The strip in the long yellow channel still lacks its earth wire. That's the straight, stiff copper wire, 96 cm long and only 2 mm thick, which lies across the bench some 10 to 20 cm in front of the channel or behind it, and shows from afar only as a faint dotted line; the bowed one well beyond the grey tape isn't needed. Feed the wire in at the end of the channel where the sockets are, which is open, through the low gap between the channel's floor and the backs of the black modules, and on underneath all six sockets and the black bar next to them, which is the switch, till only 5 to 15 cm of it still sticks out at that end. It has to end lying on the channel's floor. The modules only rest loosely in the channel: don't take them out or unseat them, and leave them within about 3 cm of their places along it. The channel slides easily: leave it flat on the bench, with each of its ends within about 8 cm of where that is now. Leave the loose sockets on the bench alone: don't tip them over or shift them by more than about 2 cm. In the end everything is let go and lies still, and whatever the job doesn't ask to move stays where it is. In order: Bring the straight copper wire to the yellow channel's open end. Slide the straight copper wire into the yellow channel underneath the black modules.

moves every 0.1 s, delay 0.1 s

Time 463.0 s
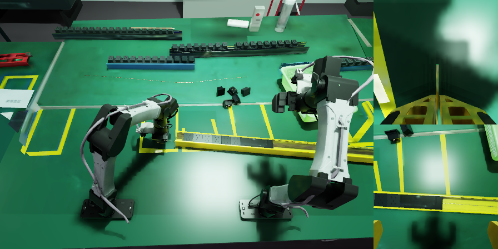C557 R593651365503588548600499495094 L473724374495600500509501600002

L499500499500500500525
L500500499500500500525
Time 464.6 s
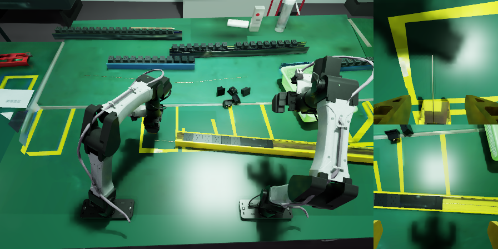C557 R593651365503588548600499495094 L467700378493600497509504600046

L498489502503501498500
L500492500502501498500
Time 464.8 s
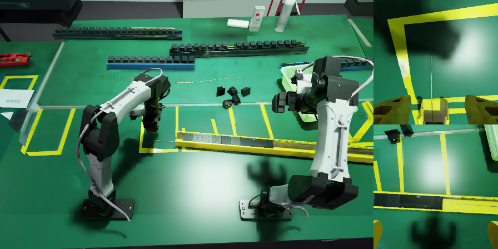C557 R593651365503588548600499495094 L466699378494600498509503600046

L501496500
hold
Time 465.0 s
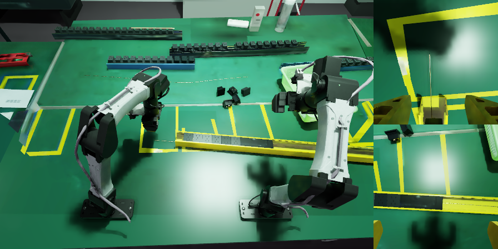C557 R593651365503588548600499495094 L466697378494600500510501600046

hold
hold
